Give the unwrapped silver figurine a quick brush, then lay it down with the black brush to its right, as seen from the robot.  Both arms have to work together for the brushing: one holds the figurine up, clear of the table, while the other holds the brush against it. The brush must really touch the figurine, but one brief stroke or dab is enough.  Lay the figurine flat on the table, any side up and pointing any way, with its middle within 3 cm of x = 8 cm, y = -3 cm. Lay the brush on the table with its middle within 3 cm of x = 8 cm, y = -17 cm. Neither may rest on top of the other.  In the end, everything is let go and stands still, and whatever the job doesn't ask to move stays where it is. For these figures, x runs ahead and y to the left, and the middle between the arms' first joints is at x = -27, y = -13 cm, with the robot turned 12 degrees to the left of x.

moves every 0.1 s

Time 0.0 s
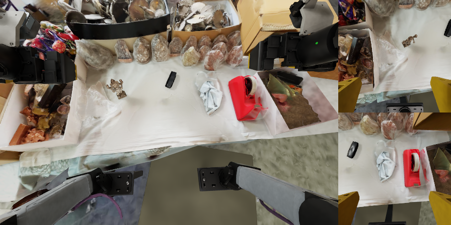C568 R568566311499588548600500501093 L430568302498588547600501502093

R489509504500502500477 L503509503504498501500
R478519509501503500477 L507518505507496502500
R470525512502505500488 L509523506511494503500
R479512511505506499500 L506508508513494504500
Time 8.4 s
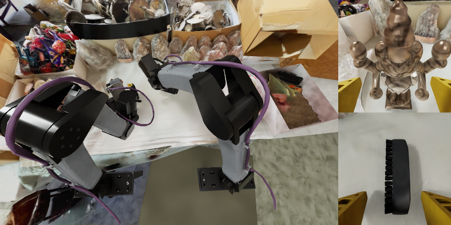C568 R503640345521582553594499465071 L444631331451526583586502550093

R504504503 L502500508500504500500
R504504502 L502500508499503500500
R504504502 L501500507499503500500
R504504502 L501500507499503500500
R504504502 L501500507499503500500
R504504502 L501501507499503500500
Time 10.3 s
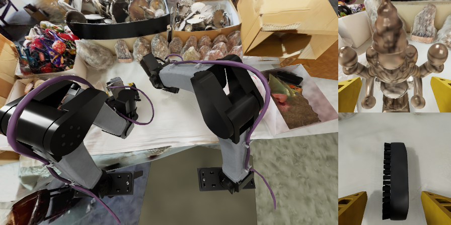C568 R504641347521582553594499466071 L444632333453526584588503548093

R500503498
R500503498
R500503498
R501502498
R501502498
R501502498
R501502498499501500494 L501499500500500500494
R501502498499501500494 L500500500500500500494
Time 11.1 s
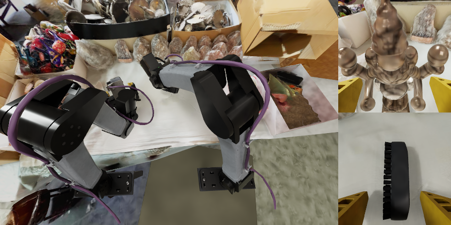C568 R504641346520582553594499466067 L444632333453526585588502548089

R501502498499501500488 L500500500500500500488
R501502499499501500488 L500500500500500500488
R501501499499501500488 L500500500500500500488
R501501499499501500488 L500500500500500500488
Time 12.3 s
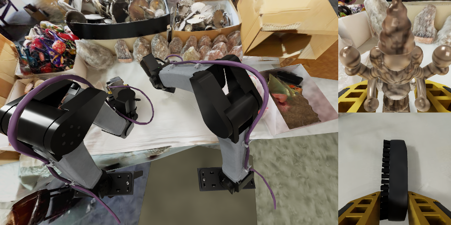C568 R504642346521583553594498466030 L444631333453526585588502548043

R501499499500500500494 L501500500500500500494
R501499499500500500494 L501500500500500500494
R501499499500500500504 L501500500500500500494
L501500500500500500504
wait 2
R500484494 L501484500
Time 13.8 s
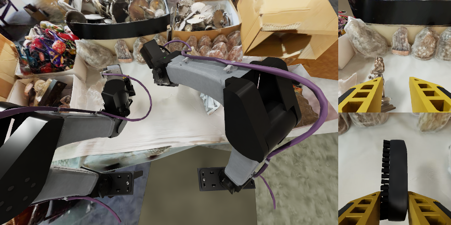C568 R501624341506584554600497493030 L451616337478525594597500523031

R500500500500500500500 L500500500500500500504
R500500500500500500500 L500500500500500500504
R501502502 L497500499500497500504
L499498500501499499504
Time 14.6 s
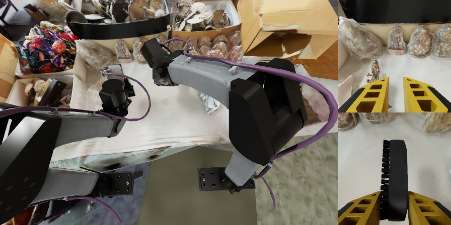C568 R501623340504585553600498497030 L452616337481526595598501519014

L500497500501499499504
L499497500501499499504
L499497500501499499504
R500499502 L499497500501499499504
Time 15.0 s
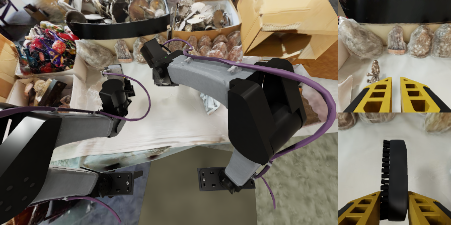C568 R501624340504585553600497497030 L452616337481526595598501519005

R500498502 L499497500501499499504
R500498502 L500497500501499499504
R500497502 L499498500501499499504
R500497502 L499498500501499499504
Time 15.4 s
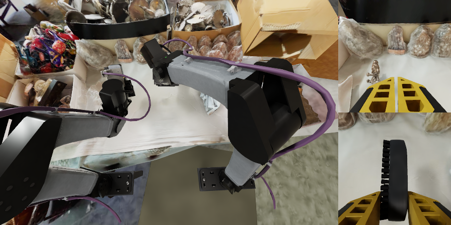C568 R501624340504585553600497496030 L452616337481526595598501519000

R500497502 L499497500
R500497502 L497500499494496498540
R500497502 L494503499488493497540
R500497502 L491505498483490496540
R499498501 L488506494480489496523
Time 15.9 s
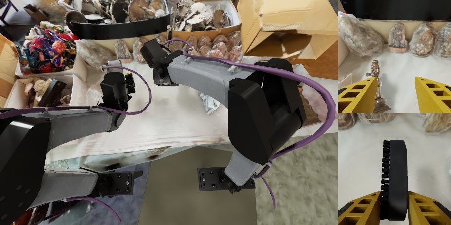C568 R501624340505585553600497496030 L452616339478535591597500524054

R499498501 L486512490476488496513
R499498501 L485517487474487497500
R499498501 L485518485473487497500
R499498501 L482519483473486497500
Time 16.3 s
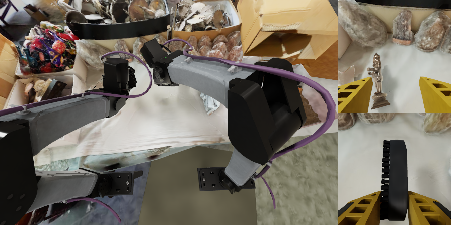C568 R501624341505585553600497496030 L451616341473552581595500532061

R499498501 L481520482473486498500
R499498501 L480524480472487498500
R499498501 L483526479475489499500
R499498501 L484525478475490499500
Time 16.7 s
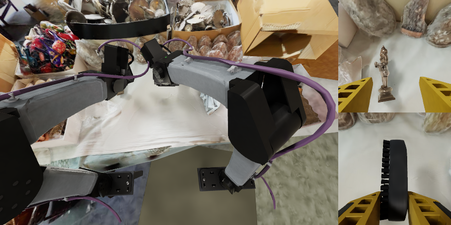C568 R501624341505585553600497496030 L447618340467567566591504541061

R499498501 L486523479475490498500
R499498501 L488519483479492499500
L491516483484494499500
L494516481488497499500
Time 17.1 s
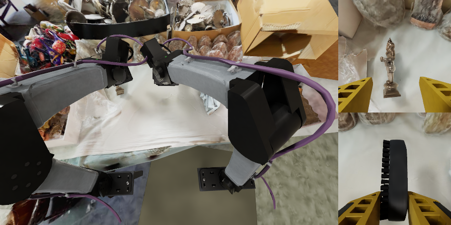C568 R501623341504584554600497496030 L445620339464575555588508547061

L495513483490498499500
L496511487492498500500
L496510489493498500500
L496509490494498500500
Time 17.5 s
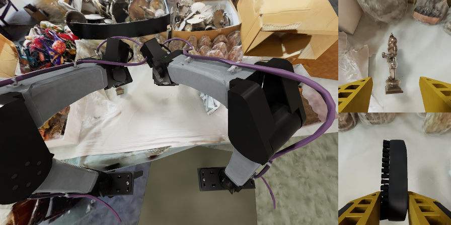C568 R501623341504584554600497496030 L445621338464577552588509547061

L496508491495499500500
L497507491495499500500
L497507491495499500500
L496507491495499500500
L497507491495499500500
L497508491495499500500
L496508491495499500500
L496508491495499500500
L497507491495499500500
L497507491495499500500
L496507491495499500500
L496507491495499500500
L497508491495499500500
L497508491495499500500
L496507491495499500500
L496507491495499500500
L496507491495499500500
L497508491495499500500
L497508491495499500500
L497507491495499500500
L497507492495499500500
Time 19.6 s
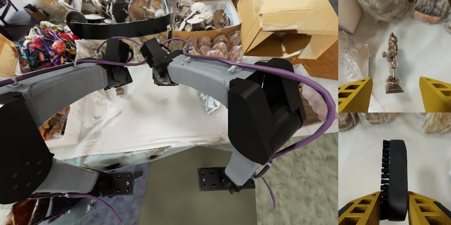C568 R501623341504584554600497496030 L445621337464577552588510547061

L497507492495499500500
L497506493496499500500
L497506493496499500500
L497506493496499500500
L492518500496498501505
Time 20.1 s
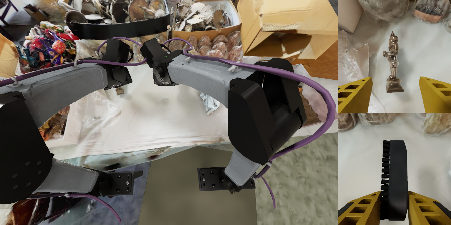C568 R501623341504584554600497496030 L445621337463578551588510547062

L487527506495498502505
L485532510496498502500
L487526512498499502500
L492513512
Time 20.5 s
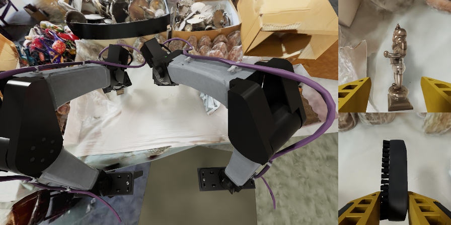C568 R501623341504584554600497496030 L441631339461580546586514550065

L494509511
L494509510
L494510510500501501500
L494511508
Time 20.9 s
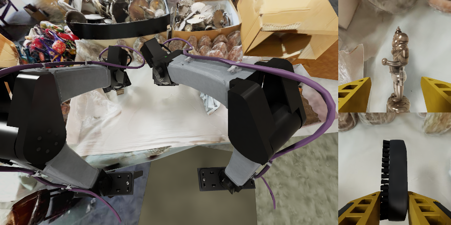C568 R501623341504584554600497496030 L439634341460579547586514550065

L495509508
L496508507
L496508508
L496508507
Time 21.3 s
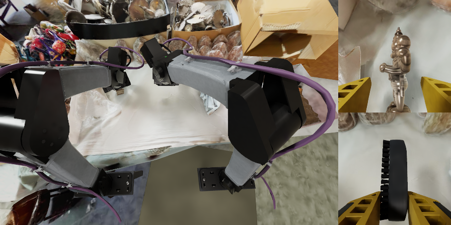C568 R501623341504584554600497496030 L438636343460579547585514550065

L497506505
L498504504
L499503503
L499503502
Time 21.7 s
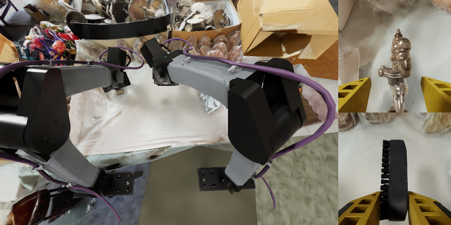C568 R501623341504584554600497496030 L437636343460579547586514550065

L499503502
L499503501
L499503501
L499503501
L499503501
L499503501
L499503501
L499503501
hold
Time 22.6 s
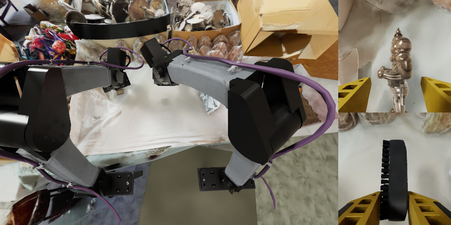C568 R501623341504584554600497496030 L437637344460579547586514549065

hold
hold
hold
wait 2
L500500500500499501491
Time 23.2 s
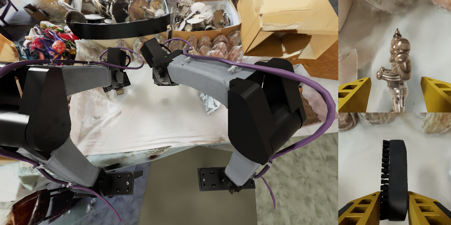C568 R501623341504584554600497496030 L437637344460579547586514549064

L500500500500499501491
L500500500500499501482
L500500499500499501482
L500500499500499501482
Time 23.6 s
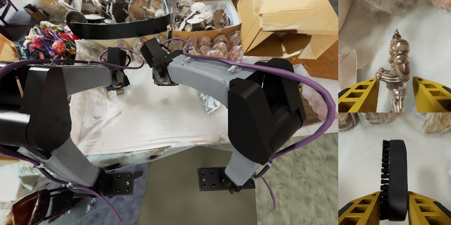C568 R501623341504584554600497496030 L437637344460579547586514549039

L500500498500500501482
L500499499500500501482
L500499499500499501482
L500499498500499501484
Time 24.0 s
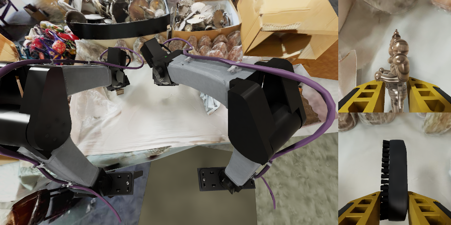C568 R501623341504584554600497496030 L437637344460579547586514549025

L500500498500499501491
L500500498500500501491
L500499498500500501491
L500499498
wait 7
L498500498
L498500498
L499500499
hold
hold
L498500498
L498500498
L499500498
L499500498
L499500498
L498500498
L498500498
L498500498
hold
hold
hold
R501497502502493501500 L499485498
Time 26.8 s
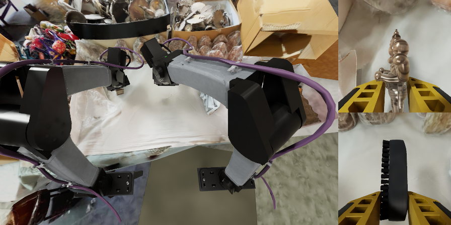C568 R501623341504584554600497497030 L437637344460579547586514549025

R502494504504486502500 L499470499
R502495504504487502500 L499470498
R501490504505483504500 L503458500502503500490
R496484506507479506500 L508448503504507499490
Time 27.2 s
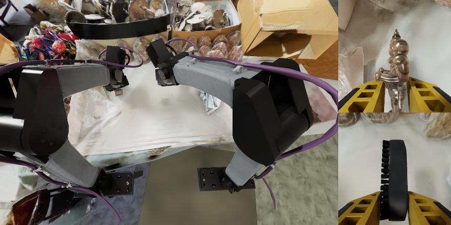C568 R503624342500584554600495508030 L437634342460580545586516548025

R496482506508475507500 L516449504506514498490
R496481508509473507500 L523456504508520497490
R494480508510472507500 L530468502508526496490
R492481507510470507500 L535480499506529495490
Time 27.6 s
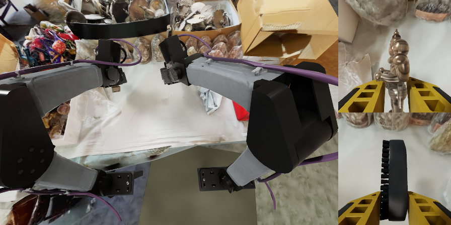C568 R506622344486581556596498528030 L440625340468578554593515534025

R491480506510470507500 L538483501507530495490
R490480505510469508500 L539478505509531494490
R490479504511469508500 L541473507512532493490
R490479503511469508500 L541470508513532493490
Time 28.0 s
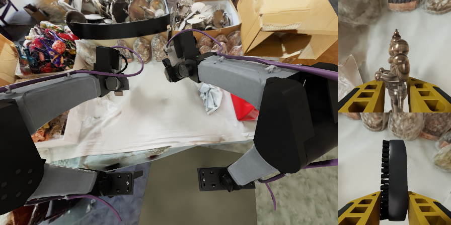C568 R507620347470578555587499550030 L448625337485578560599512510025

R490478502511469508500 L542470507513532492490
R490477502511468508500 L543471506513533492490
R490476502511468508500 L544471505512533492490
R489474503512468509500 L544470504513533492490
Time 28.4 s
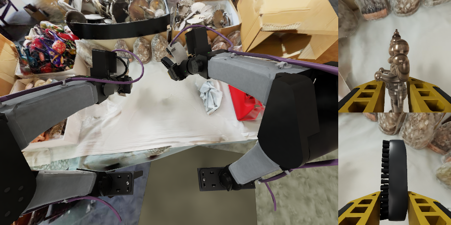C568 R508617349454574550573498569030 L455623336504576565598508484025

R488474504512468509500 L543469504513533492490
R489479502510468508500 L543468502513533492490
R490486499508467507500 L543468502513534492490
R491493496505467507500 L543467500513534491490
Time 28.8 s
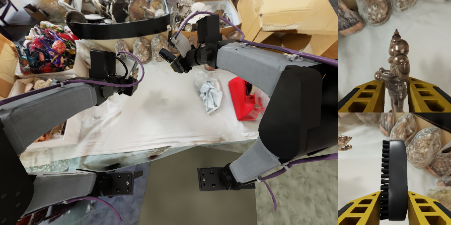C568 R508610353439566544553492584030 L464621335524573564591506459025

R493495494504468507500 L543468499513534491490
R493494492504468507500 L543467498514534491490
R493492491504468507500 L543466498514534491490
R494492490504468507500 L543465498514534490490
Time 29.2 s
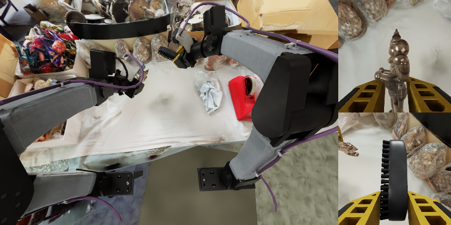C568 R509607356429563532530487594030 L472619332543569558577505437025

R494494486503470508500 L542465499513533490490
R495498481501474508500 L538466500512530490490
R495500479499477508500 L534470501510527491490
R494500481497483507500 L528478498506521492490
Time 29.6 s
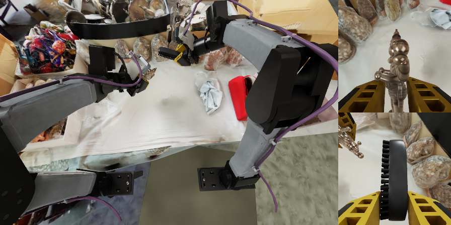C568 R509605355423561519510482598030 L479615333557562553562509422025

R494500481497488507500 L525481497504519493490
R495501480496491507500 L524482496503518493490
R495501480496493508500 L525481497504518492490
R495501480495494508500 L525481496503518492490
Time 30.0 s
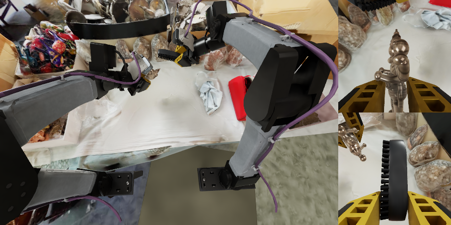C568 R509606353422561515504481598030 L481614332563561548554510417025

R496501478495495508500 L525481495503518492490
R496498480496495508500 L524481495503516492490
R496495482497495508500 L521482496502514492490
R495489486498496508500 L519483496501511493490
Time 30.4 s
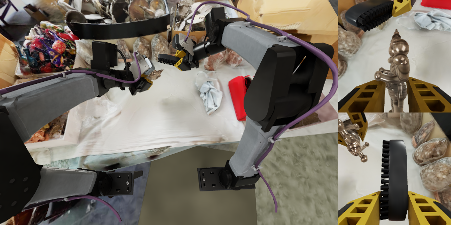C568 R509609351422561513503483599030 L484613332567560544548511413025

R495488487498496508500 L517484497501510493490
R496488487498497508500 L516484497501509493490
R495488487498497508500 L515484498501508492490
R495488487498497508500 L515484498501508492490
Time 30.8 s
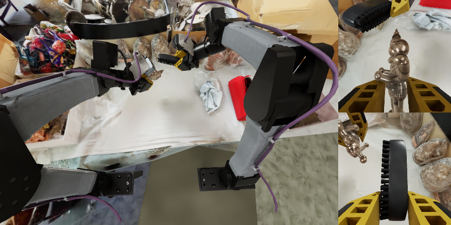C568 R509609351422561513502483599030 L484613331567560543547511412025

R496488487498497508500 L515484498501508492490
R496489486497497508500 L515484498501508492490
R496488486497497508500 L515484498501508493490
R496488486498497508500 L515484498501508493490
R496488487498497508500 L513485498501507493490
R495488487498497508500 L512488497500506494490
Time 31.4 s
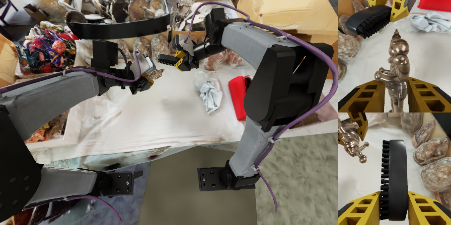C568 R509609351422561512502483599030 L485612332568559543546511412025

R495487487498497508500 L511488497500506494490
R496487487498497508500 L511488497500506494490
R495487487498497508500 L511489497500506494490
R495487487498497508500 L511489497500506494490
R495487487498497508500 L511488497500506494490
R496487487498497508500 L511488497500506494490
R496487487498497508500 L511489497500506494490
R496487489498497507500 L511489497500506494490
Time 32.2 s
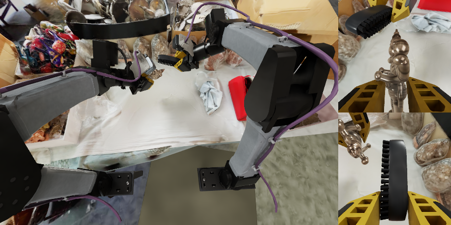C568 R509609350421560512502484599030 L485612332569559543546511412025

R496488491499497506500 L511489497500506494490
R496489491499497506500 L511488498500506494490
R497489491499497506500 L511489497500506494490
R497489491499498506500 L510490498500505495490
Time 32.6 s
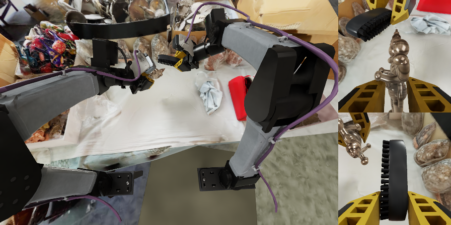C568 R509609350421560512502484599030 L486611332570558542545511411025

R497489491499498506500 L509492497500505495490
R497489492499498506500 L509492497500505495490
R497489491499498506500 L508492498500505496490
R497489491499498506500 L508492498500504496490
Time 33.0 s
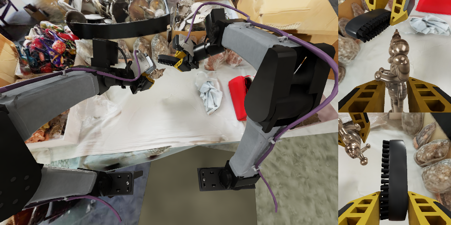C568 R509609350421560511502484599030 L486611331570558542544511411025

R497489491499498506500 L508492498500504496490
R495489489498498506500 L508492498500504496490
R494489486498498506500 L507492498500504496490
R494490487499498505500 L507492498500504496490
R493491487499498505500 L507492498500504496490
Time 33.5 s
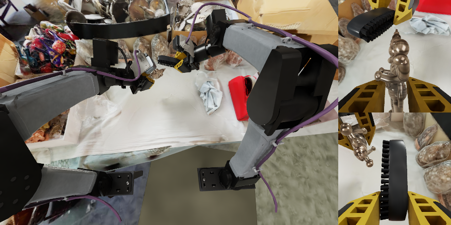C568 R509608348420560511502485599030 L486611331570558542544511411025

R491492488499498505500 L507492498500504496490
R491492490499498505500 L507492498500504496490
R490492491500499505500 L507493498500504496490
R489491490501499505500 L505496498499503497490
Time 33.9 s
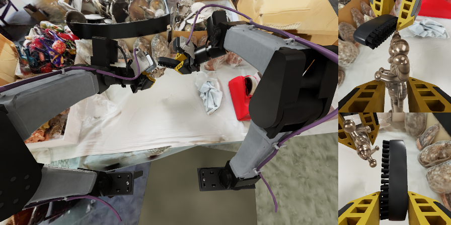C568 R509608345420559510502486599030 L487609331573555540542510410025

R489491490501498505500 L503499498
R487490491501498504500 L502500499
R487491491501498504500
R487493490501498504500
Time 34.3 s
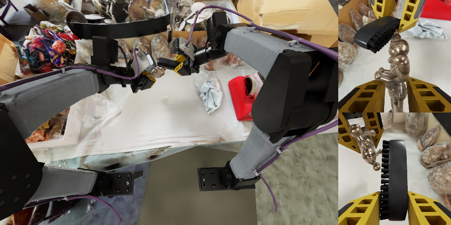C568 R508607343420559511503486599030 L487609331574555539542509410025

R489494489501498504500
R489494490501498504500
R490495491501498504500
R490495490501498504500
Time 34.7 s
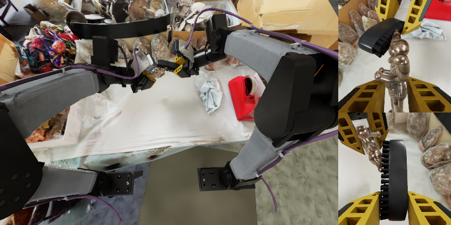C568 R508607341420559511503486599030 L488609331574555539541508409025

R490495488501498504500
R490495488500497503500
R490495487500497503500 L499499502
R489496485499497503500 L499499503
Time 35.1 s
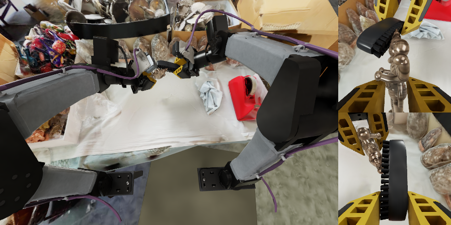C568 R508607340420558513504484599030 L488609330575555537540507409025

R490497485499497503500 L499499503
R500500500500500500500 L498499504
R500500500 L498499504502498501490
L497499505502498501490
R498500499 L497499505502498501490
R500501496 L497499505502498501490
R502503493 L497499505502498501490
R506504493 L497499505502498501490
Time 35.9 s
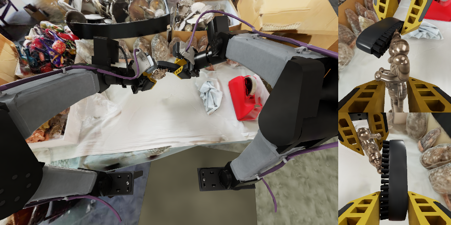C568 R508607340420558514504483598030 L488609330575555537540507408025

R510506493 L498499504502498501490
R513506493 L497499504502498501490
R513506492 L497499504502498501490
R512506491 L498499503
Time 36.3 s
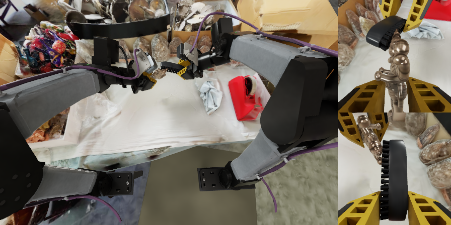C568 R512608340421559515505481598030 L488609330575555537540508408025

R511506491 L498499503
R519508495498498502500 L498499503
R527510500497499502500 L498499503
R529513498495504502500 L497500502
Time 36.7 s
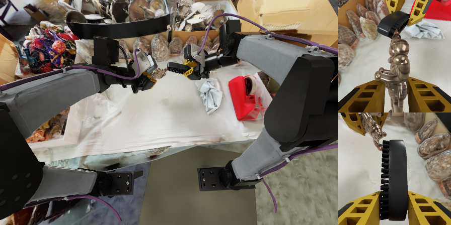C568 R520609341422560517506480598030 L488609330575555538540509409025

R525516496493508501500 L498500502
R513517489491513501500 L498500501
R505517483490517499500 L498500501
R502508485493521498500 L499504500502498504490
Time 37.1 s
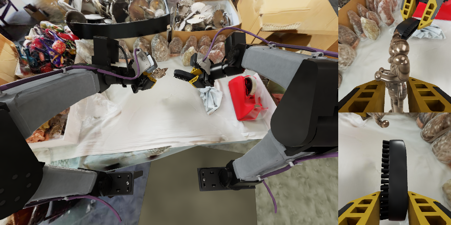C568 R526616335425563519519492598030 L488609331574555538540509409025

R502501491497524497500 L499508500504498508490
R501501493497525496500 L499511499506498511490
R499505493495525496500 L500513497508498513490
R500507495495526496500 L498515496509499515490
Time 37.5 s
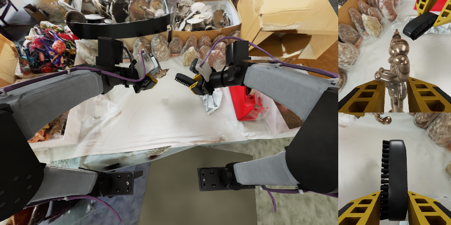C568 R526617329434569531540496592030 L489612332569559542540517410025

R502508494495526496500 L496516495509499516490
R503507494495527496500 L495513495510498516490
R503506494496527496500 L495512496511498516490
R503506494496527496500 L495510496511498516490
